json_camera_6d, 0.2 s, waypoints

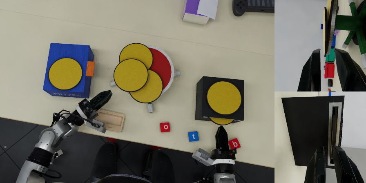R 264 122 768, 3 -94 35, 1 -35 -94, 12. L -91 9 764, 79 -61 9, 9 25 96, 20. Camera 846, 0 -24 -97
{"right": {"position": [0.264, 0.122, 0.768], "rotation": [-0.999, -0.033, -0.001, 0.013, -0.347, -0.938], "gripper": 0.012}, "left": {"position": [-0.091, 0.009, 0.764], "rotation": [0.613, 0.750, -0.248, 0.086, 0.248, 0.965], "gripper": 0.020}}

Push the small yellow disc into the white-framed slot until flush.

{"right": {"position": [0.266, 0.116, 0.772], "rotation": [-0.999, -0.035, 0.004, 0.009, -0.355, -0.935], "gripper": 0.012}, "left": {"position": [-0.091, 0.009, 0.764], "rotation": [0.613, 0.751, -0.248, 0.086, 0.248, 0.965], "gripper": 0.020}}
